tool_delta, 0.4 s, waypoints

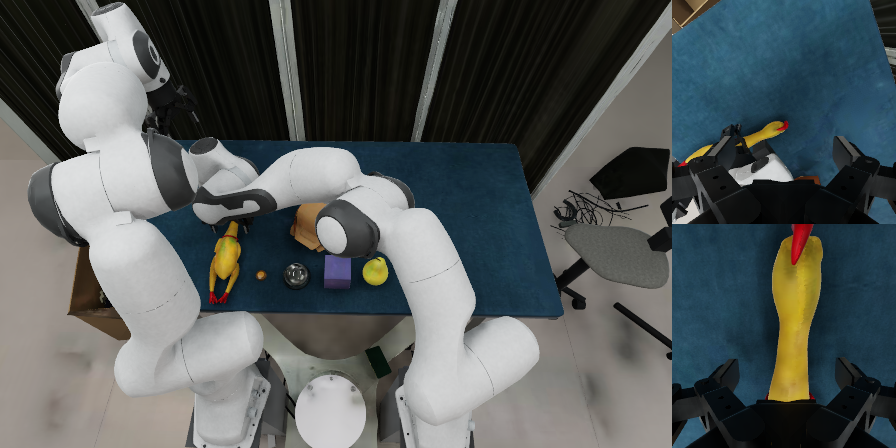R -323 1062 610, -1 99 -14, 100 1 -2, 85. L -415 813 774, 17 98 -9, 52 -1 85, 85. Camera 1090, -1 86 51, 100 1 0

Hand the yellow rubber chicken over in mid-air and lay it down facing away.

R483534432501501509501 L500500500500500500501
